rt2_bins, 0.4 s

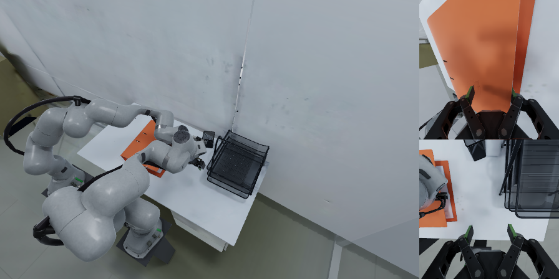R 361 -390 221, 18 1 -98, 5 -100 0, 87. L 432 -107 71, -5 52 -85, 0 -85 -52, 86. Camera -92 -736 1238, 52 28 -81, 48 -88 0

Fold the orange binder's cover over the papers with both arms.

0 128 128 128 128 128 128 1 128 117 112 128 129 127 6
